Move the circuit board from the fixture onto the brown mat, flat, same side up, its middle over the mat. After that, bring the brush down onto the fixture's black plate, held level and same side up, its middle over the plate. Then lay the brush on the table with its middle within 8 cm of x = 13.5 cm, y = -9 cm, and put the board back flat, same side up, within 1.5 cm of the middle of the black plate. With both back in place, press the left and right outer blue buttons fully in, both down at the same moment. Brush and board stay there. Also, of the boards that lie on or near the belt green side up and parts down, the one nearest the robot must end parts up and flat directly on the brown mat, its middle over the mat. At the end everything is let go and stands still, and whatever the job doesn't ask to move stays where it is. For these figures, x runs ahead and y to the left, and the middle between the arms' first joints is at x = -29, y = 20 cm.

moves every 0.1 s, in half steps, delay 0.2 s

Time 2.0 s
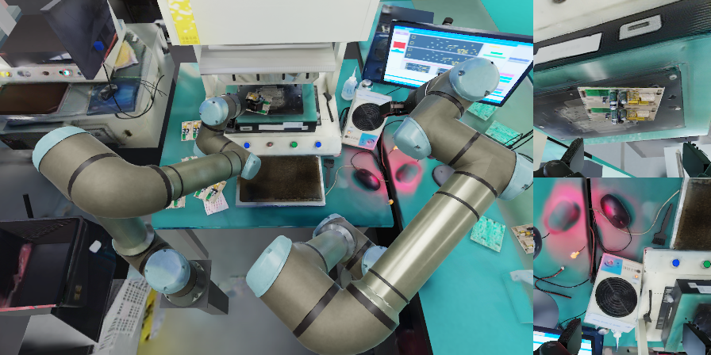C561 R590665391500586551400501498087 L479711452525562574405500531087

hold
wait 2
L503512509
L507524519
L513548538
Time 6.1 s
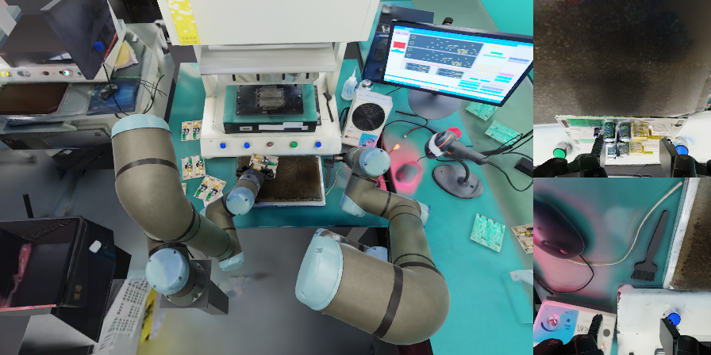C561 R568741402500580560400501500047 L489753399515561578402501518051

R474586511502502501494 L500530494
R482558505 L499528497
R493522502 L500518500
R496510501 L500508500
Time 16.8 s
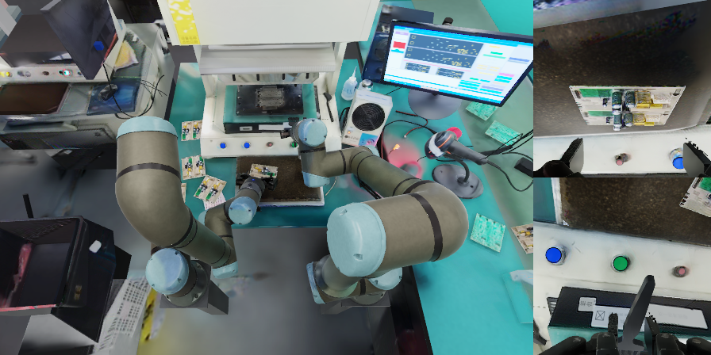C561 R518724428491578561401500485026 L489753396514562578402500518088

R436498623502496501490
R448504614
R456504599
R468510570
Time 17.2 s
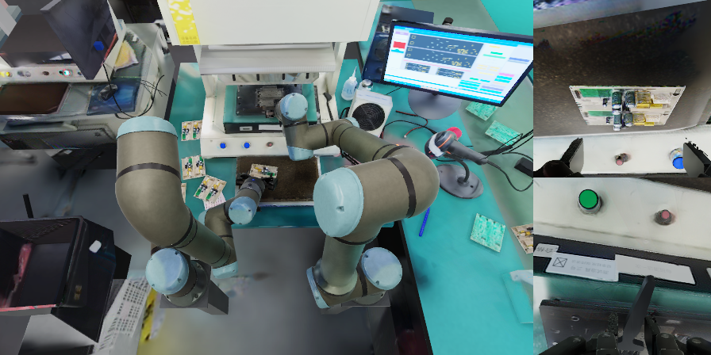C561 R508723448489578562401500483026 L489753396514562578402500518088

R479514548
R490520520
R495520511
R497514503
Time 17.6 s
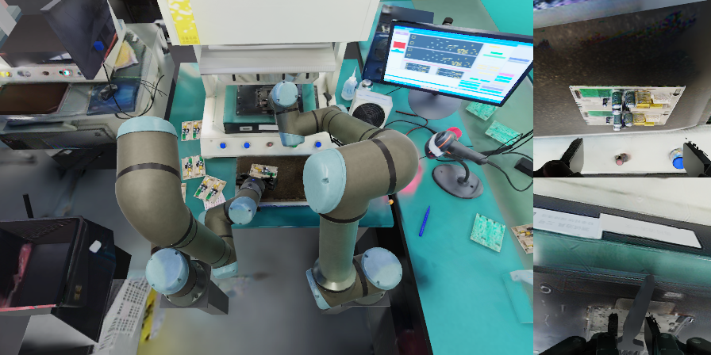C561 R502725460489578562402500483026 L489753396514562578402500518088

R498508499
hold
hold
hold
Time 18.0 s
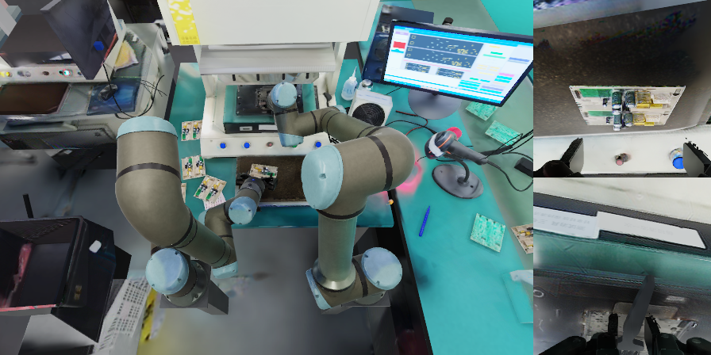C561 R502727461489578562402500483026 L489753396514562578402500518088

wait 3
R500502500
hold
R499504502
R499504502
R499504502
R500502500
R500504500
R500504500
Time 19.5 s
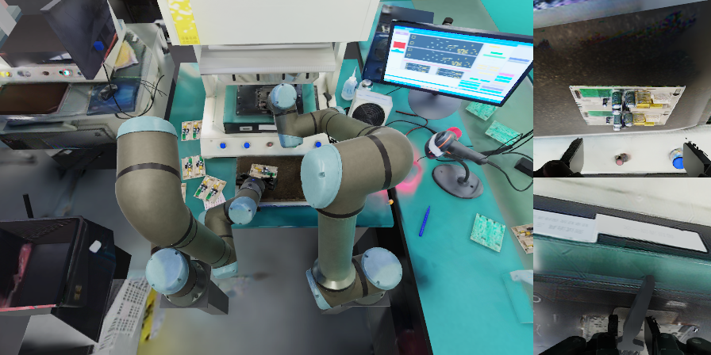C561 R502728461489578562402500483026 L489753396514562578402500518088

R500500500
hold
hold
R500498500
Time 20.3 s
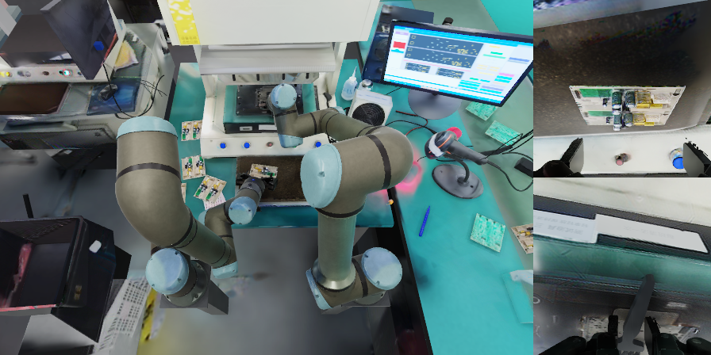C561 R502728461489578562402500483026 L489753396514562578402500518088

R500496500
R500496500
R500496500
R502486494
R504476489
R513470471500498500490
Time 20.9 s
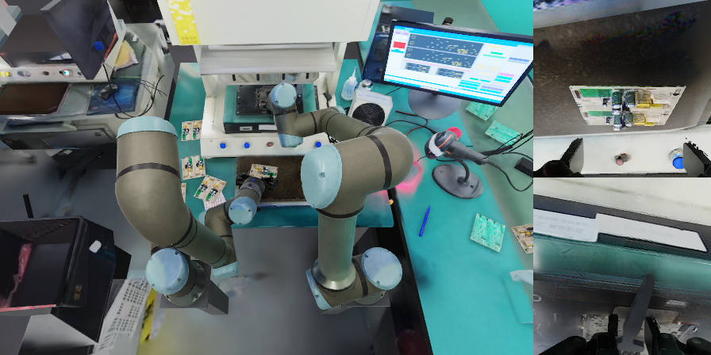C561 R502727461489578562402500483026 L489753396514562578402500518088

R522470457
R543482430500492500490
R556492415500490500490
R572502397500486500490
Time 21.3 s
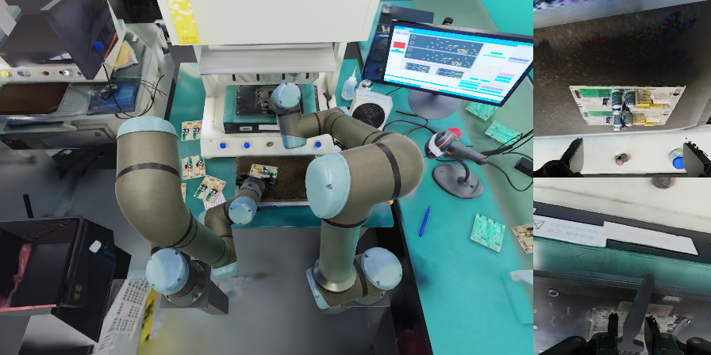C561 R505722455488578562402500481026 L489753396514562578402500518088

R579502388500488500490
R586508386500486500490
R587514391500486500490
R589528402500486500490
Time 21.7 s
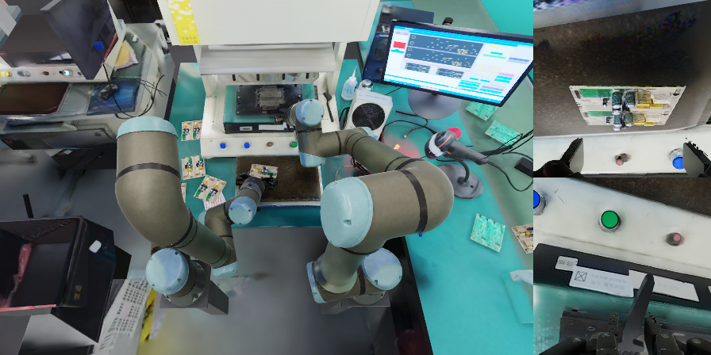C561 R518722436483578560404500474026 L489753396514562578402500518088

R591538409500486500490
R596554421500486500490
R599562426500486500490
R602574436500486500490
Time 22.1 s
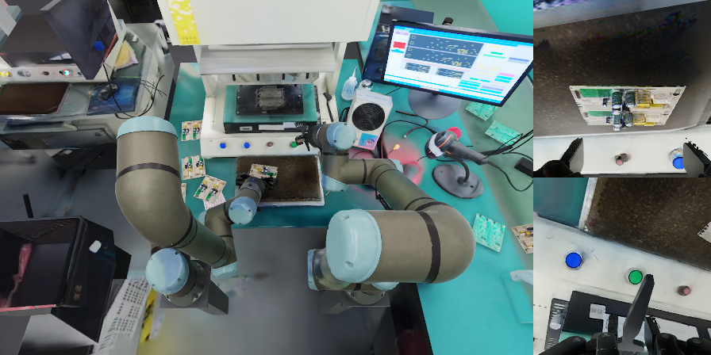C561 R534728418478578559406500465026 L489753396514562578402500518088

R603578440500486500490
R603584444498486499490
R603584444498486499490
R603584444500486500490
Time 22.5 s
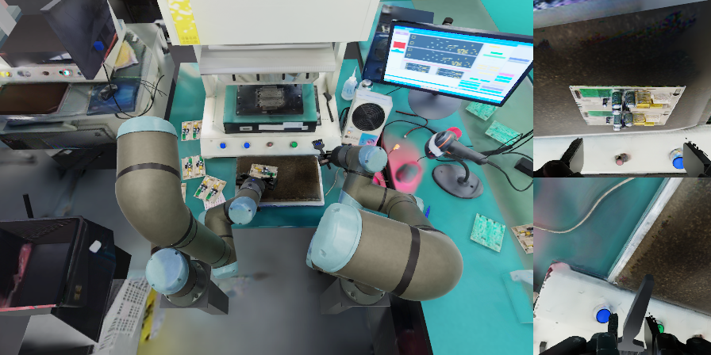C561 R555743404472578556410500456026 L489753396514562578402500518088

R601584444500486500490
R586576452500488500490
R571568461500490500490
R543550476
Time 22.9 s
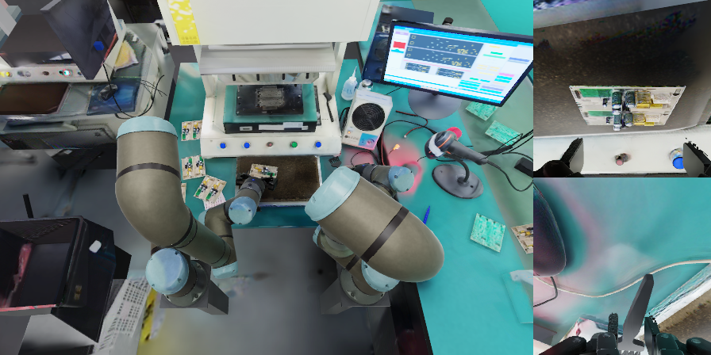C561 R574758394468579553415500448026 L489753396514562578402500518088

R526538485
R510530495
R506530495
R503528499
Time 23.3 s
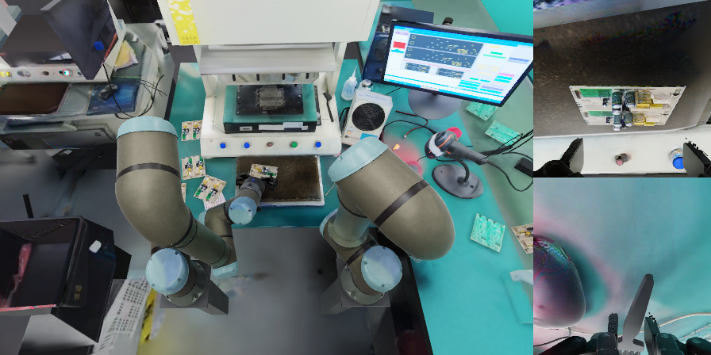C561 R580766391466578552416500446026 L489753396514562578402500518088

R501524498
R500516500
R498506499
R500500500
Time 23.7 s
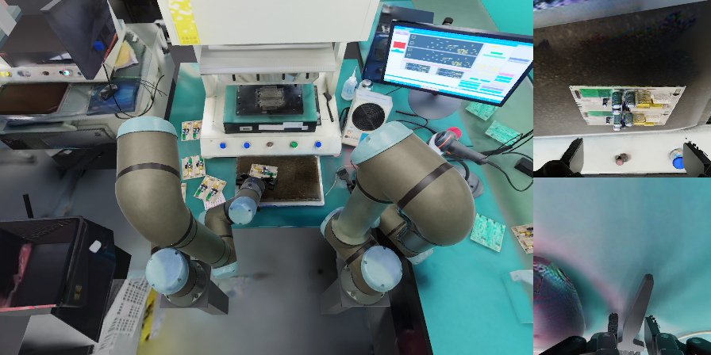C561 R580771391466578552416500446026 L489753396514562578402500518088

hold
hold
hold
R500500500500498500514
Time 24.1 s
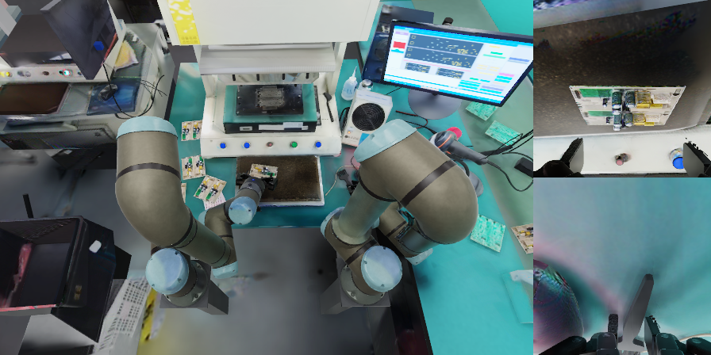C561 R580771391466578552416500446026 L489753396514562578402500518088

R500500500500498500514
R500490500500500500514
R500482500500500500507
R500462500
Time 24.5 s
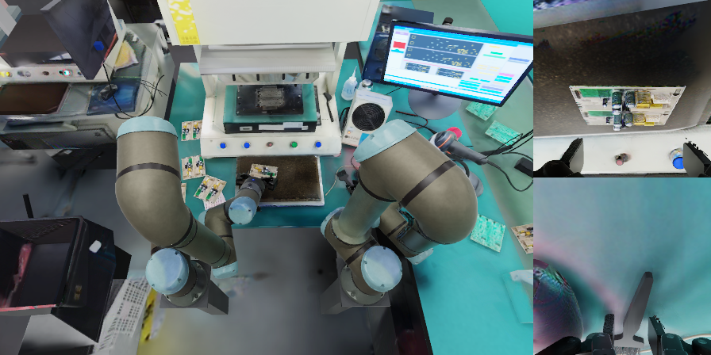C561 R580771391466578552416500445040 L489753396514562578402500518088

R502450501
R502452501
R502466501
R500486500
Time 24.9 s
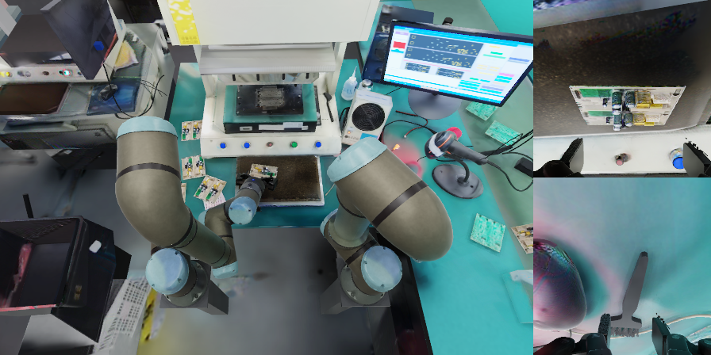C561 R580763391466578552416500445040 L489753396514562578402500518088

R500494500
hold
hold
hold
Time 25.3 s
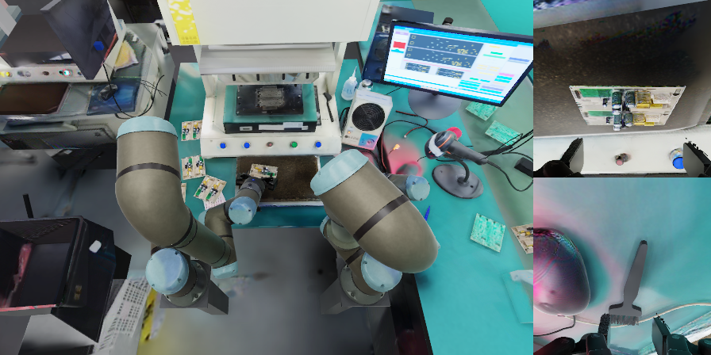C561 R580761391466578552416500445040 L489753396514562578402500518088

R494492506502502501500 L499514502
R487484515 L499530504
R468462536508508502487 L498544508
R454446553513512504487 L499546510
R434442578522520509477 L500540513500500500494
R430454583524522510489 L502532513500500500494
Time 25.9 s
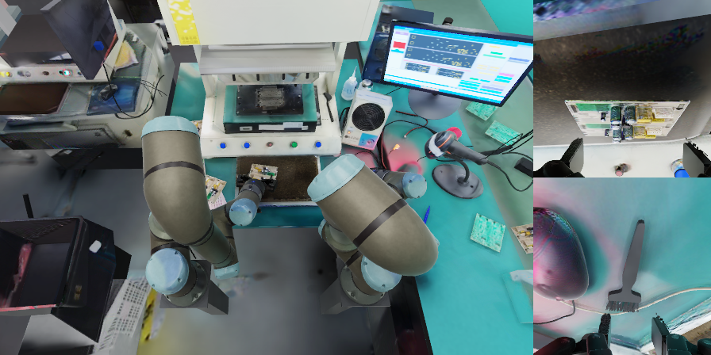C561 R576755396468575557414501449027 L489759397514562578402500518088

R443474562518516510490 L501518509500500500495
R454488553517516507492 L500504500500500500484
R459498544517516507492 L499496496500500500484
R445502562524522512493 L498494493500500500484
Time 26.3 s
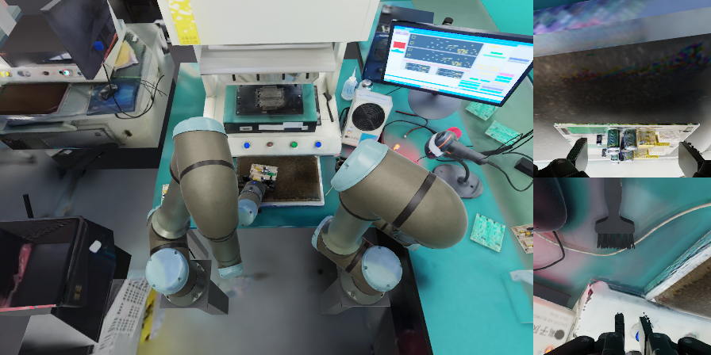C561 R566748409471565570409503460015 L489763398514562578402500518082

R452500552520518510500 L499496496
R445500562524520512494 L497494495500500500484
R441498567526524510494 L497494495500500500484
R448502559522520509493 L498494493500500500469
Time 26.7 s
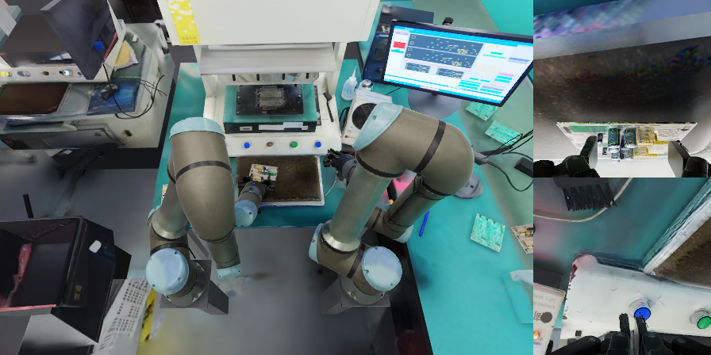C561 R557748418476555580404502471008 L489762397514562577402500518066

R465502539515514507500 L500496494500500500473
R486502517505506504500 L499486496500500500460
R491502508 L499476497501500498460
L500478500501500498460
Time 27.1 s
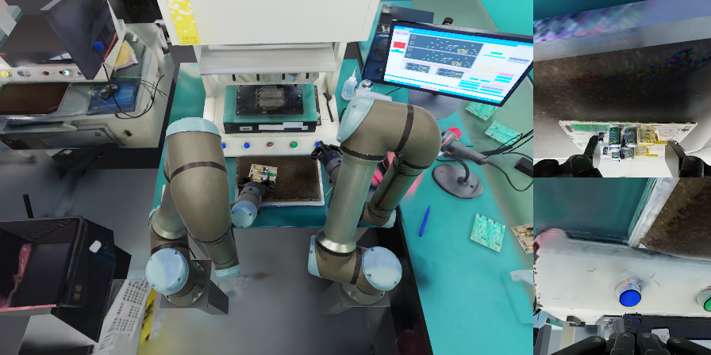C561 R549748428484542589402500482001 L489761396514562577402499518061

L500492500
hold
hold
hold
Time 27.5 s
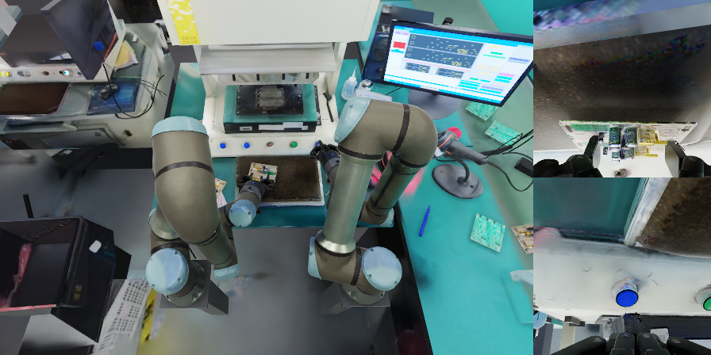C561 R549748428484543589402500482001 L489759396514562577402500518061

hold
L500488506
L502478513
L506448529500496500490
L510428541
L512396556500492500490
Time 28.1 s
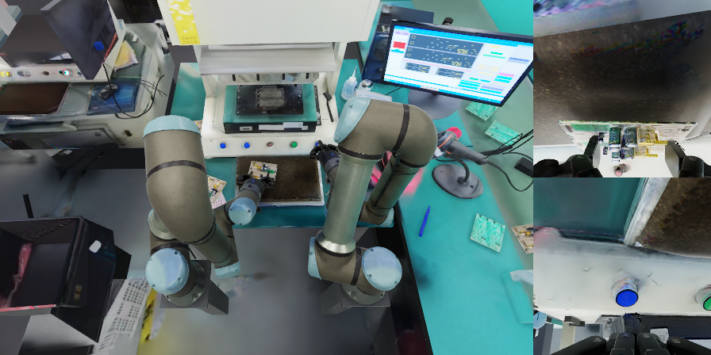C561 R549748428484543589402500482001 L489755398514562578402500517061

L514386563500492500490
L515384574500490500490
L515396580500492500490
L513416592500492500490
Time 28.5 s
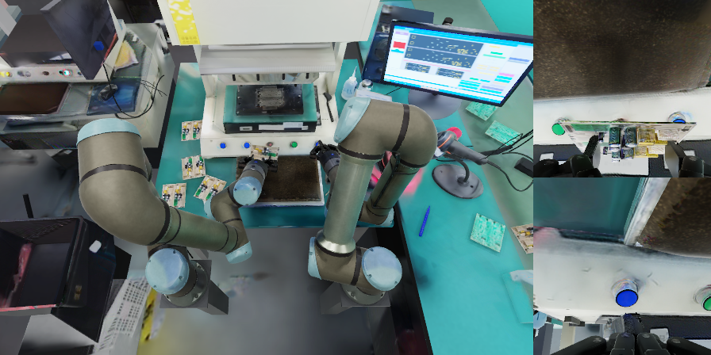C561 R549748428484543589402500482001 L491738408510562578401500513061

L513430600500494500490
L512458617500494500490
L511474625500494500490
L510492635500492500490
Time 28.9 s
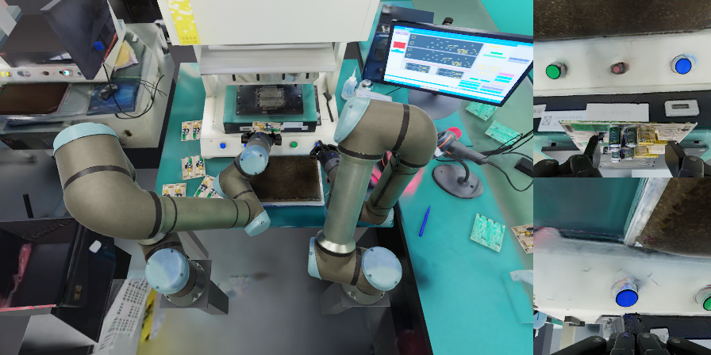C561 R549748428484543589402500482001 L494723425506562579400500508061

L511498638500492500490
L512504636500492500490
L510504629500494500490
L508506601
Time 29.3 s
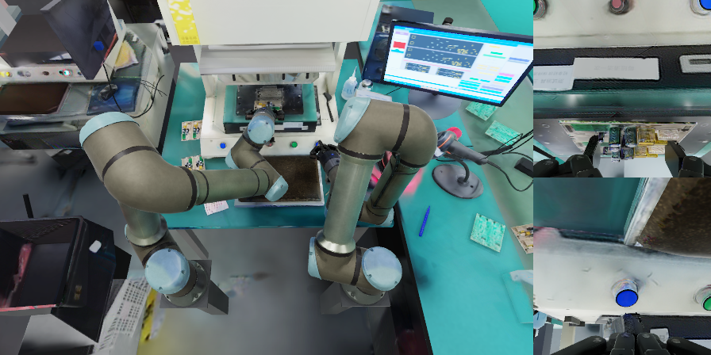C561 R549748428484543589402500482001 L496721450503561579400500503061

L505508577500496500490
L504514541
L500518525
L499520510
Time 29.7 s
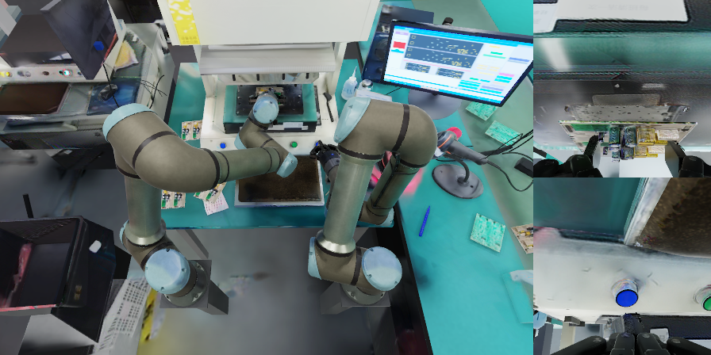C561 R549748428484543589402500482001 L497722467500561579400500500061

L500520506
L501514503
L500508500
hold
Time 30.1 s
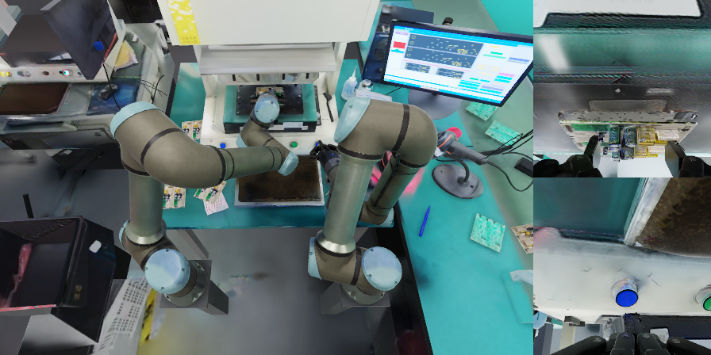C561 R549748428484543589402500482001 L498725470500561579400500500061

hold
hold
hold
L500500500500500500520
L500500500500500500520
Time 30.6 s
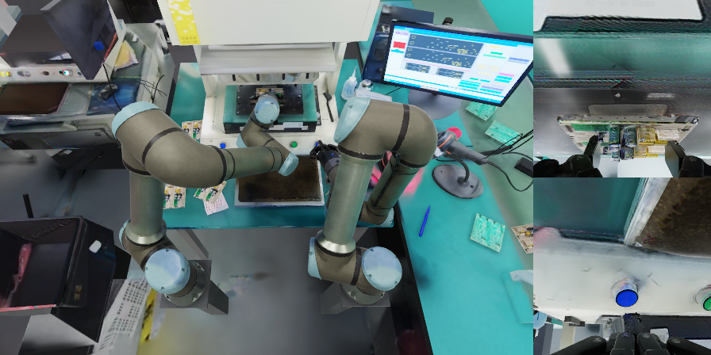C561 R549748428484543589402500482001 L498726470500561579400500500061

L500498500500500500520
L500498500500500500513
L500490492
L501482484
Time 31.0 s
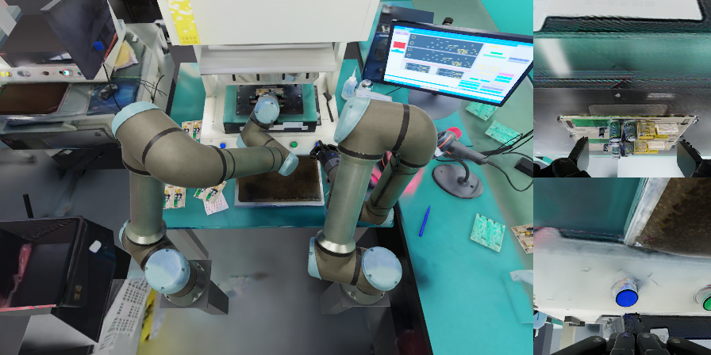C561 R549748428484543589402500482001 L498726470500561579400500500081

L495470463
L488464450
L470474436504504499485
L454490431506506500485
